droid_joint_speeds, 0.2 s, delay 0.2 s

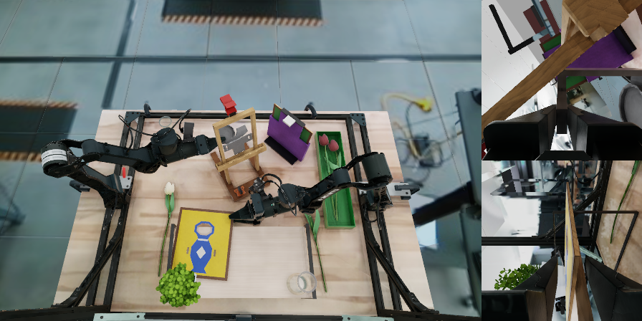R joints 9 116 42 72 -8 90, -95 35 152, -28 96 0, 0 0 -100, 25. L joints 24 84 28 50 2 -60, 154 79 198, 36 -93 -7, 42 23 -88, 10. Camera -311 7 1040, 42 1 -91, 1 -100 0

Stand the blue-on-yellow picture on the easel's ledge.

[-0.02, 0.00, 0.01, -0.01, -0.02, 0.00, 1.00, 0.00, 0.00, 0.00, 0.00, 0.00, 0.00, 1.00]
